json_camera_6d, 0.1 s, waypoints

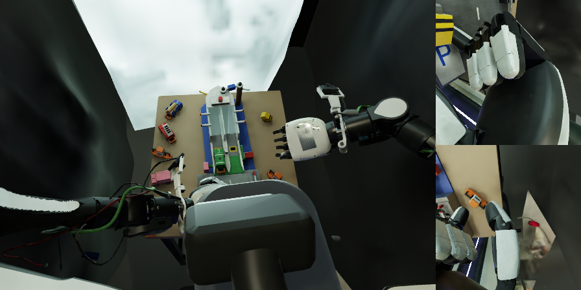R 205 20 732, 0 71 71, 100 -6 6, 26, tips 43 99 66, 46 47 71, 22 75 5, 35 74 -9, 46 75 -28. L -30 145 738, -1 50 86, 100 -2 2, 19, tips 40 -96 71, 39 -51 72, 22 -73 14, 35 -74 -2, 50 -73 -16. Camera 765, 1 -51 -86
{"right": {"position": [0.205, 0.020, 0.732], "rotation": [-0.089, -0.705, 0.704, 0.996, -0.065, 0.060], "gripper": 0.026, "thumb": [0.043, 0.099, 0.066], "index": [0.046, 0.047, 0.071], "middle": [0.022, 0.075, 0.005], "ring": [0.035, 0.074, -0.009], "little": [0.046, 0.075, -0.028]}, "left": {"position": [-0.030, 0.145, 0.738], "rotation": [-0.028, -0.864, 0.503, 1.000, -0.019, 0.024], "gripper": 0.019, "thumb": [0.040, -0.096, 0.071], "index": [0.039, -0.051, 0.072], "middle": [0.022, -0.073, 0.014], "ring": [0.035, -0.074, -0.002], "little": [0.050, -0.073, -0.016]}}

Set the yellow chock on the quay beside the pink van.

{"right": {"position": [0.206, 0.021, 0.732], "rotation": [-0.095, -0.703, 0.705, 0.995, -0.070, 0.065], "gripper": 0.031, "thumb": [0.043, 0.099, 0.066], "index": [0.045, 0.049, 0.071], "middle": [0.022, 0.075, 0.005], "ring": [0.035, 0.074, -0.009], "little": [0.046, 0.075, -0.028]}, "left": {"position": [-0.029, 0.133, 0.717], "rotation": [-0.030, -0.863, 0.505, 0.999, -0.018, 0.029], "gripper": 0.000, "thumb": [0.040, -0.096, 0.071], "index": [0.039, -0.051, 0.072], "middle": [0.022, -0.073, 0.014], "ring": [0.035, -0.074, -0.002], "little": [0.050, -0.073, -0.016]}}
